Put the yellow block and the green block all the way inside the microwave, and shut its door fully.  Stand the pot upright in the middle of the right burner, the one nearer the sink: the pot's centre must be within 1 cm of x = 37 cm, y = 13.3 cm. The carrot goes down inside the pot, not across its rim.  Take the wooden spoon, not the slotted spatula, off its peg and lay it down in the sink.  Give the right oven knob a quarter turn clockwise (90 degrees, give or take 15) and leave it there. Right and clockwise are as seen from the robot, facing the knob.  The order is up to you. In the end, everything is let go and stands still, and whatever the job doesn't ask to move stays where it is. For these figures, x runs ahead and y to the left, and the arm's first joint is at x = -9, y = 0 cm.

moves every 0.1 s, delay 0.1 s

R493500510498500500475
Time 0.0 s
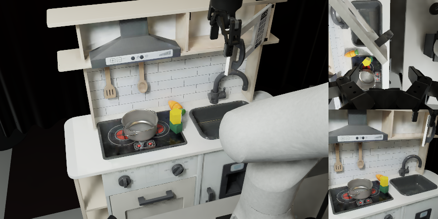C536 R536599448498600508527508404085e567529330

R487499520497499499475
R482498530495499499478
R482498532495500499487
R499499527497500500500
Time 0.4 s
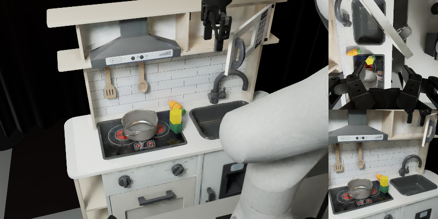C536 R531599458499600502528502404060e565524340

R513501523498500500500
R521501512
R517500506
R511500500
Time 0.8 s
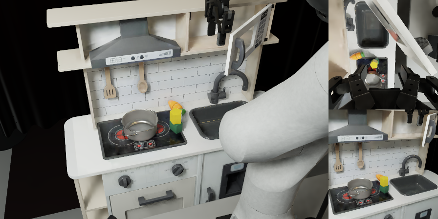C536 R537599464499600500528500404060e563521347

R513500499
R518500495
R519500493
R521500490
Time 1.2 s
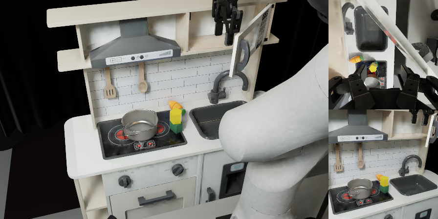C536 R543599463499600500528500404060e564522345

R521500490
R525500490
R528500491
R530501493
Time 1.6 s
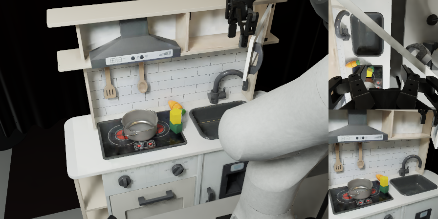C536 R551599459499600500528501404060e565523341

R529501494
R526500495
R526500495
R524500495
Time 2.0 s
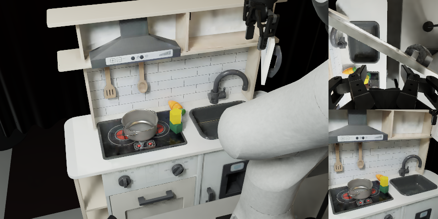C536 R563599457499600500528501404060e565525337

R524500495
R521500495
R520500496
R518500496
